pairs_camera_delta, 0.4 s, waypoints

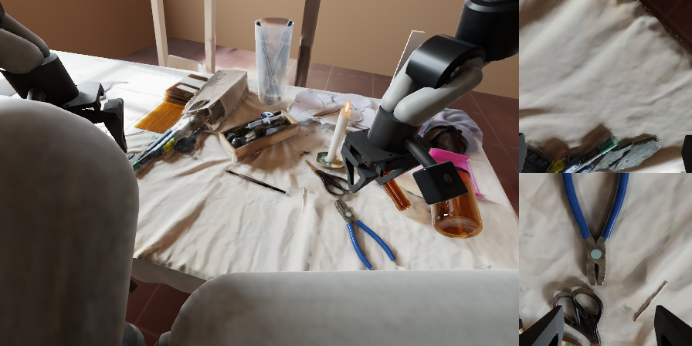R 184 15 397, 0 70 71, -95 23 -23, 52. L -261 -33 360, 1 70 71, -94 25 -23, 89. Base. Camera 428, 0 -70 -72

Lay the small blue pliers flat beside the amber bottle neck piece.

R: position x=+15 y=+44 z=+64 rotation rx=+1.1 ry=+1.0 rz=+0.0 grip=+1 | L: position x=+0 y=+0 z=+0 rotation rx=+0.0 ry=+0.0 rz=-0.1 grip=-1 | base forward=+0 left=+0 turn_left=+0.0
